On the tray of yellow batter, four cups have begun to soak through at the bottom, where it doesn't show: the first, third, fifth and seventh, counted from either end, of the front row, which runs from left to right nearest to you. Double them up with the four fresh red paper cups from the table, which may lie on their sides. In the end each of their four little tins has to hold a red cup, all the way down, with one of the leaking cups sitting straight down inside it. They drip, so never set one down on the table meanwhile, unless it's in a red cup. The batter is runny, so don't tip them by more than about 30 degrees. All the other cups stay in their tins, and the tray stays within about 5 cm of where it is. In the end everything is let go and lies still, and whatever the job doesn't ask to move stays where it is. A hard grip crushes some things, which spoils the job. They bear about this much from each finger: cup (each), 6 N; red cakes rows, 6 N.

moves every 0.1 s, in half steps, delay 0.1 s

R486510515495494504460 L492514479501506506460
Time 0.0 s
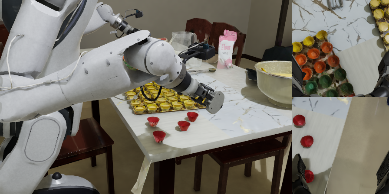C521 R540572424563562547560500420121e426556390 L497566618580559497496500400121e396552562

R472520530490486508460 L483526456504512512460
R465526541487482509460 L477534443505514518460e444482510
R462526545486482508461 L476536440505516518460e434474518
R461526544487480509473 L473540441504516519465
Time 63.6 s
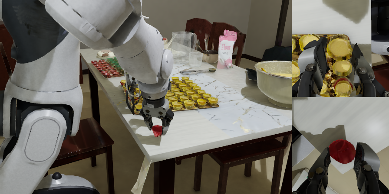C521 R508601437510594533595501470040e481503353 L493601487506594468402499479036e458510575

R485468557499510497500 L493472557
R483480553502504501500 L494484548e464492539
R480488558503504502500 L492492547e462498535
R482496562501510498500 L487494555
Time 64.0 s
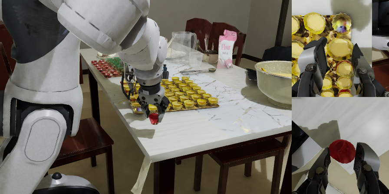C521 R506596446512594531593500464040e484507356 L492596496506594468402499479036e452506582

R473494577503508499500 L488498568
R476498558502506501500 L491498549
R476498558502506501500e524552541 L491498549
R476500565502508501500e526562552 L487496558
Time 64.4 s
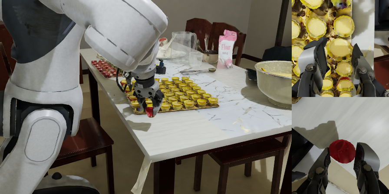C521 R503595457516594530590499456040e491516363 L489596507506594467402499479036e444504589

R470500578503508502500 L489498571
R478500557502506501500 L492498550e456500522
R478502557502506501500 L492498550e454502521
R480506558500508500500 L489498552
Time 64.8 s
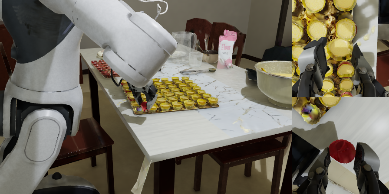C521 R499595469517594529587499450040e496526374 L487596519506594468402499479036e435502594

R475504562502506501500 L490500557
R479504553502506501500e505542553 L490500546
R488502535e498530534 L495498530
R487506528502504501500 L497498524
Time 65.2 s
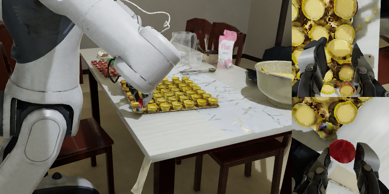C521 R495596479519594528584499446040e499533386 L485596529506594467402499479036e428500597

R492508524 L498498522
R489508521500502500500 L498500522
R492506516 L499500521
R493504515500502500500 L498500518
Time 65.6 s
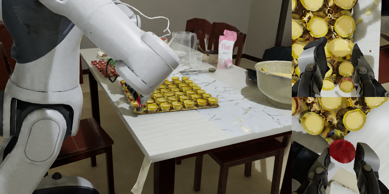C521 R494597484520594528583500444040e500537390 L484596532506594467402499479036e425500598

R495504511 L500498514
R495504511e491516511 L501498513
R496504510500502500500e489516510 L501498513
R494504510 L499500513
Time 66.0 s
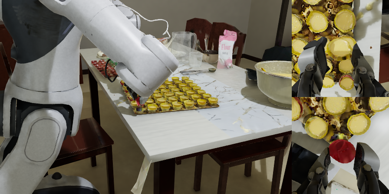C521 R493598486520594528582499443040e499539393 L483596535506594467402499479036e423499599

R495504508 L500500512
R498502503 L500500507
L502498504
hold
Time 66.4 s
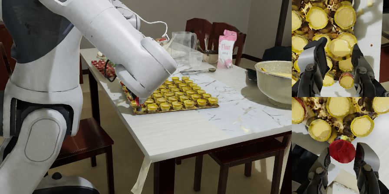C521 R493598488520594528582500442040e499540395 L483596536506594467402499479036e422499599

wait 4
R500506500
R498510499
R498506499
R500506500
R502510501
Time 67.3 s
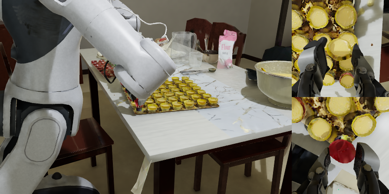C521 R492600488520594528582500442040e498540394 L483596536506594467402499479036e422499599

R502512501
R500508500
R499508502e485514498
R499510502e482516498
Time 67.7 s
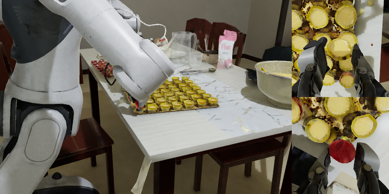C521 R493601487520594528582499442040e497541394 L483596536506594467402499479036e422499599

R497512501
R499508502
R502506504
R502508504
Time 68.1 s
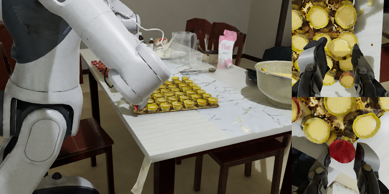C521 R492604487520594527582500442040e495543394 L483596536506594467402499479036e422499599

R502506501
R502506501e487512499
R502506501e485514498
R499504502
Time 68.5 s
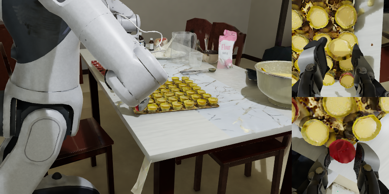C521 R492605487520594528582499442040e494544393 L483596536506594467402499479036e422499599

hold
hold
hold
R502498501500500500514
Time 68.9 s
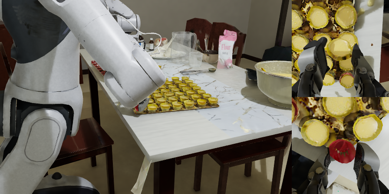C521 R492605487520594528582500442040e493545393 L483596536506594467402499479036e422499599

R500498500500500500505
R502500501
R502500501
hold
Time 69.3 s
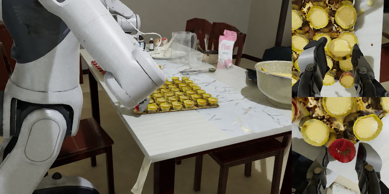C521 R492605487520594528582500442046e493545393 L483596536506594467402499479036e422499599

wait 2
R499486502
R499474502
R503460499
R506454494
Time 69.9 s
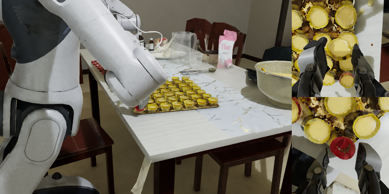C521 R492602487520594528582500442045e494544393 L483596536506594467402499479036e423499599

R516458475 L505500473
R523466460 L511500445
R527480449 L510500424
R527488446 L508500423
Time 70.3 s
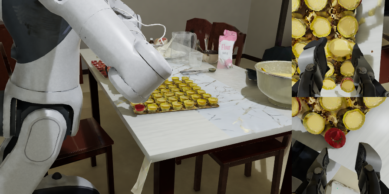C521 R495594483520594528582500443045e495540388 L486596530507595468403499478036e427500597

R525494445 L508500423
R516498463 L504500448e527524484
R519500458 L504500448e525528483
R523498448 L508502434
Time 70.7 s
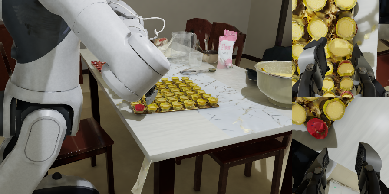C521 R499593474520594528582500443045e493535379 L488595518506595468402499478036e436504593

R532500435 L509500421
R520502456 L505502451
R522502454 L508504450
R523498448 L512506439
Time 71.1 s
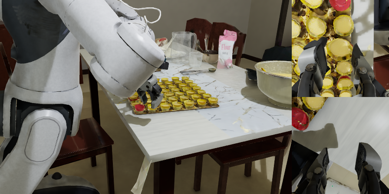C521 R504593465520594528582500443045e490528369 L490596506506594468402499479036e443508588

R532498435 L510504424
R520500453 L505504451e521528471
R522496450 L505508458e514530474
R523490444 L507512455
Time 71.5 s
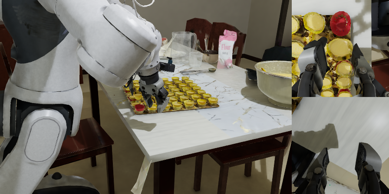C521 R508592456520594529582500443045e486520361 L492596495506594468402499479036e450512581

R532490438 L505510451
R526486448 L502512471
R520486456 L501514487
R517486466 L500512493
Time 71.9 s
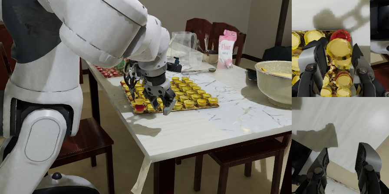C521 R513590446520594529582500443045e482510355 L493598488506594468402499479036e453516576

R513488472 L498510492
R508492484 L497514493
R503498492 L498518496
L497512498
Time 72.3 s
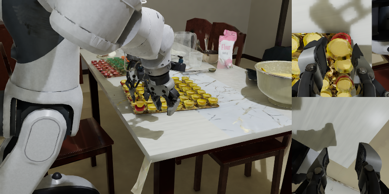C521 R515588442520594528582500442045e480505353 L494601487506594468402499479036e454517575

L498510496
L498512496
L497510498
L497510498
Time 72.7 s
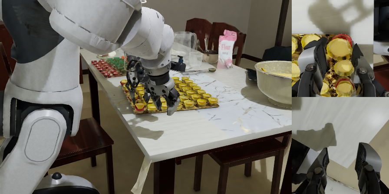C521 R515588442520594528582500442045e480505353 L494603487506594468402499479036e454518575

L498510496
L495510497
L497510498
L497508498
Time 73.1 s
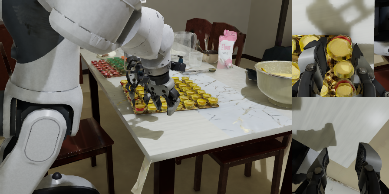C521 R515588442520594528582500442045e480505353 L493604487506594467402499479036e454519574

L498504499
hold
hold
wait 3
L498502499500500500514
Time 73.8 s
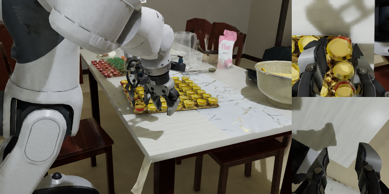C521 R515588442520594528582500442045e480505353 L493605487506594468402499479036e454519574

L498502499499500502508
hold
hold
hold
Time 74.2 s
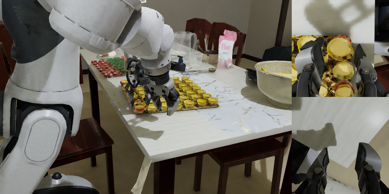C521 R515588442520594528582500442045e480505353 L493605487506594467402499479044e454519574

hold
L499480497
L501462498
L503430511
L500410523
L500398526
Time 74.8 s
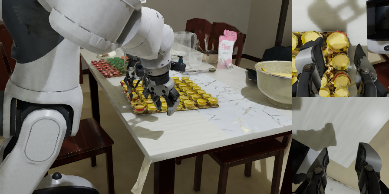C521 R515588442520594528582500442045e480505353 L492595488504594467402497479044e453515577

L499398528e479468534
L500398526e478470531
L498400525
L500398526
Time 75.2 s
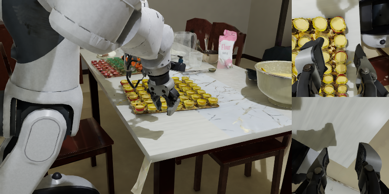C521 R515588442520594528582500442045e480505353 L491575493504594467402497479044e450507583

L502398527
L504438517
L505480508
hold
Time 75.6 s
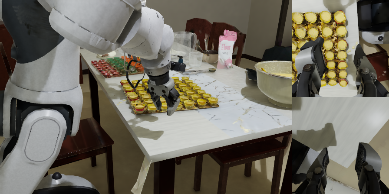C521 R515588442520594528582500442045e480505353 L491560497506594467402498479044e448500587

hold
hold
hold
hold
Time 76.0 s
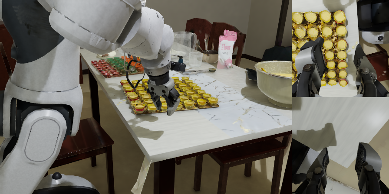C521 R515588442520594528582500442045e480505353 L491560497506594467402498479044e448500587

hold
hold
hold
hold
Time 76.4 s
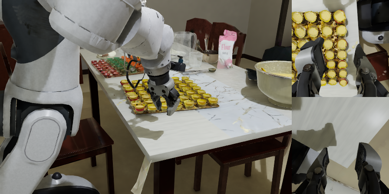C521 R515588442520594528582500442045e480505353 L491560497506594467402498479044e448500587

hold
hold
hold
hold
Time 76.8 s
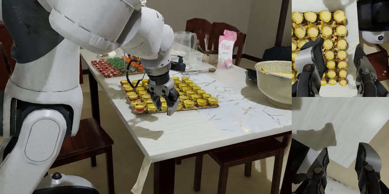C521 R515588442520594528582500442045e480505353 L491560497506594467402498479044e448500587

done
